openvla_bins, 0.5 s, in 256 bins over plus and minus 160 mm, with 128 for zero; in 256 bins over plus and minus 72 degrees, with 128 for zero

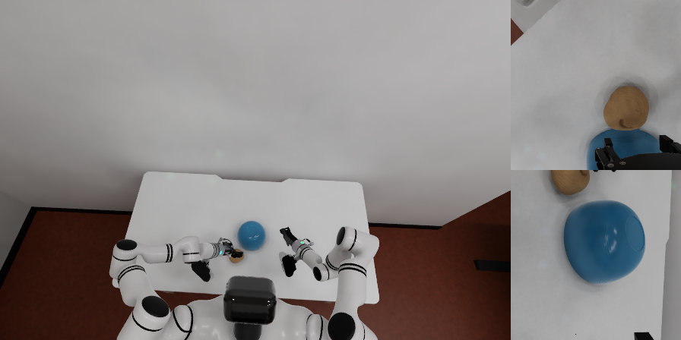R 123 278 1236, -36 -23 90, -22 -92 -33, 0. L -92 359 1226, 41 23 88, -76 -45 47, 62. Camera 1320, 0 -49 -87

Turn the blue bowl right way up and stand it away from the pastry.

116 134 140 128 128 128 0 123 108 142 106 121 66 0
